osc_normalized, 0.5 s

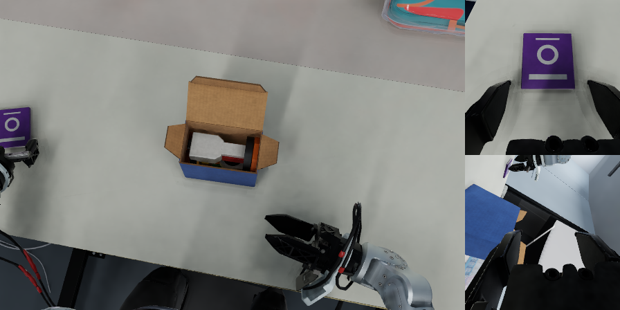R 210 -60 131, 7 99 10, -53 -5 85, 58. L 234 413 24, 64 27 -72, 39 -92 1, 81. Camera 115 -26 899, 24 7 -97, 28 -96 0

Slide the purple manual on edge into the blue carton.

[0.000, 0.000, 0.000, 0.000, 0.000, 0.000, -0.42, 0.032, 0.009, -0.038, 0.000, 0.000, 0.000, -0.99]
